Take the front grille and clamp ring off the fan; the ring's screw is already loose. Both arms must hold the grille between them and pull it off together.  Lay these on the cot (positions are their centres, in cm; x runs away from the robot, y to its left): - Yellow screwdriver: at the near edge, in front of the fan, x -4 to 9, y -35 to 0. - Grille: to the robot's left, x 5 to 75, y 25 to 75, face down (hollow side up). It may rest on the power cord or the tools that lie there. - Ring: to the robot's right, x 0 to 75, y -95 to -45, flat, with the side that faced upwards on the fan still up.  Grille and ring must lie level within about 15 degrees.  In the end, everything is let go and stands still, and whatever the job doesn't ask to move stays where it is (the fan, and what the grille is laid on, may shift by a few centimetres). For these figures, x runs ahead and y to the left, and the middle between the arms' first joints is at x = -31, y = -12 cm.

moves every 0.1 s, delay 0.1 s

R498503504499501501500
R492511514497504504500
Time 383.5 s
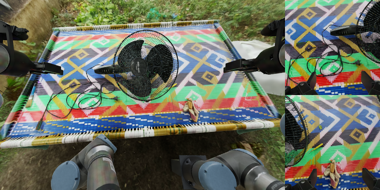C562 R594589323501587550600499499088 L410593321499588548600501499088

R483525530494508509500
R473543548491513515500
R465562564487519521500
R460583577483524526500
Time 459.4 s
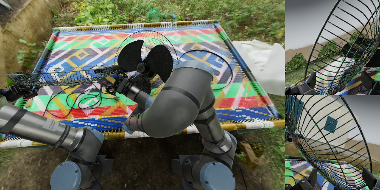C562 R447631348415489551552467579088 L353631343579488559560530426088

R497502497 L501504500499503501500
R498501497 L502503500
R498500498 L502502500
R498500498 L502502500
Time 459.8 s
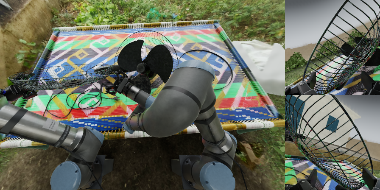C562 R446631347414490550551468580088 L352632343581489558558530425088

R498499498 L502502500
R498499498 L502501500
R498499499 L502501500
R498499499 L502501500
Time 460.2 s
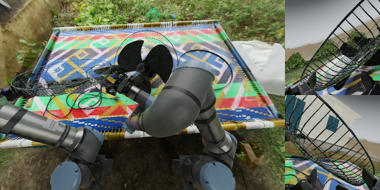C562 R446631347414490550550468580088 L352632343581489558558531424088

R498499499 L502501500
R498499499 L502501500
R498499499 L502501500
R497504497497498497500 L499507500496503502500
R495510496494495495500 L496512499493506504500
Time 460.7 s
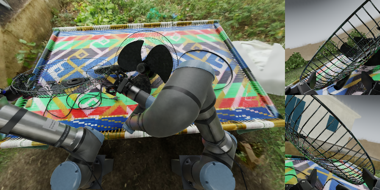C562 R446632347414490550550468580088 L352632343581489558558530424088

R494515494491493493500 L493516499490509507500
R494518493489492492500 L491519498488511508500
R493520492488491491500 L490521498487512509500
R493520491488491491500 L490522497487512509500
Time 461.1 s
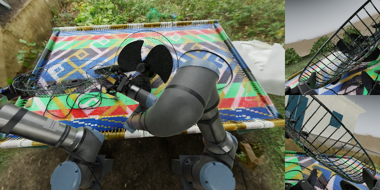C562 R445635347412498547545471584088 L350635343584498554552528419088

R494517492490492493500 L492519498489510507500
R494517491491493493500 L492520498491509506500
R493517490492494493500 L492520497492508506500
R493518490492494493500 L492522497492508506500
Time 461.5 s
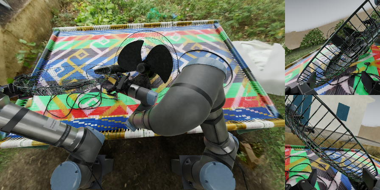C562 R444640345409508541538476589088 L347640342588508546543523413088

R493519489493495493500 L492523496493509507500
R493519489493495493500 L492522496493508506500
R493519489494496493500 L492523496494508506500
R492520488495497494500 L493523496495506506500
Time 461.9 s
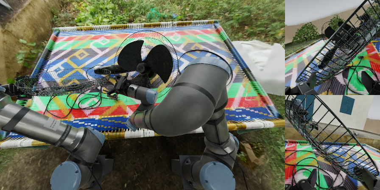C562 R443645343408516537533479592088 L345645341590516540537520409088

R492520488496497494500 L493524496495506506500
R492520487496498494500 L493525495496505505500
R492521488496498494500 L493525495496505505500
R492522488497498494500 L493525495496505505500
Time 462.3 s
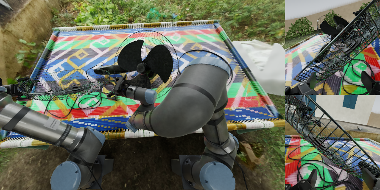C562 R442649341409522534530481593088 L342650340591522535531518407088

R492522488497499494500 L493525495496504505500
R493520489497499494500 L494521496497504505500
R493520489496499494500 L495521496496504505500
R494521489495499494500 L495522496495504505500
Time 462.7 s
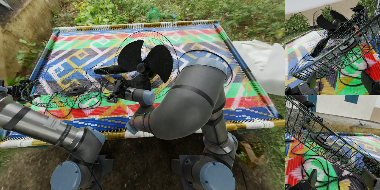C562 R440654338410528533528482594088 L340655339591527531528517405088

R494521489494499494500 L495523496494504506500
R494522489493498494500 L495524496493504506500
R494522489492498494500 L495524496493504506500
R494521489493498495500 L496523496493504506500
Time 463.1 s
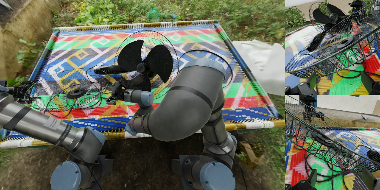C562 R439659336411534531527485595088 L339660338590533527524514404088

R494522489492498495500 L496523497492505506500
R495522490491498495500 L496523497491505506500
R495522491490497495500 L497522498490506506500
R495521491489497495500 L497522498490505506500
